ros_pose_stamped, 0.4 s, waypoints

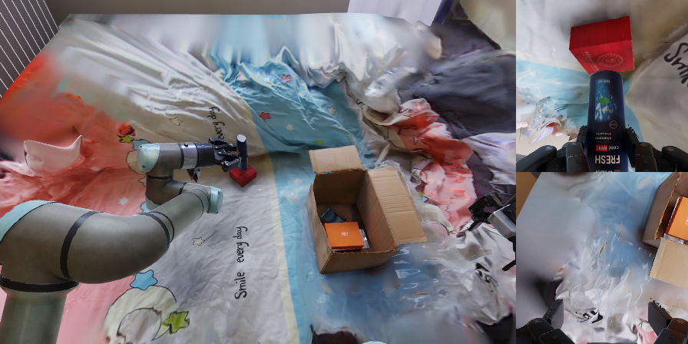R 430 -520 299, 0 0 -100, 91 42 0, 87. L 833 22 129, 46 -79 -41, 86 50 0, 42. Camera 121 -52 916, 63 1 -78, 2 -100 0
right_pose: {position: {x: 0.4299, y: -0.5201, z: 0.2985}, orientation: {x: -0.539, y: -0.842, z: 0.000, w: 0.000}}
right_gripper: {position: 0.0873}
left_pose: {position: {x: 0.8334, y: 0.0221, z: 0.1294}, orientation: {x: 0.420, y: 0.727, z: -0.270, w: 0.472}}
left_gripper: {position: 0.0420}

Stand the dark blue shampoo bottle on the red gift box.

right_pose: {position: {x: 0.4299, y: -0.5203, z: 0.2985}, orientation: {x: -0.538, y: -0.843, z: 0.000, w: 0.000}}
right_gripper: {position: 0.0876}
left_pose: {position: {x: 0.8341, y: 0.0209, z: 0.1166}, orientation: {x: 0.419, y: 0.727, z: -0.270, w: 0.472}}
left_gripper: {position: 0.0020}
